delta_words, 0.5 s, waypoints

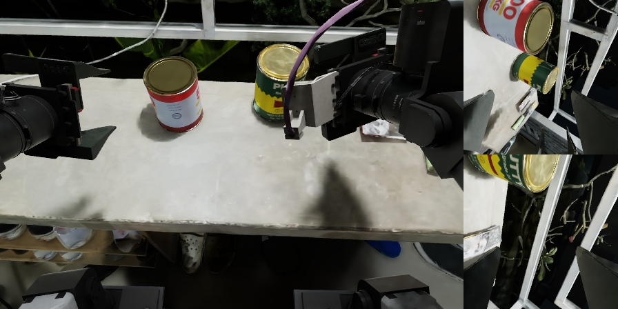R 180 349 349, -31 58 76, -22 -82 53, 83. L -202 345 291, 12 57 82, 8 -82 56, 87. Camera 586, -1 87 50, 100 1 0

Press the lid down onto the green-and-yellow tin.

R right 10 up 6 near 19 tipaway 1 ccw 1 tipleft 1 L right 0 tipaway 0 open 1
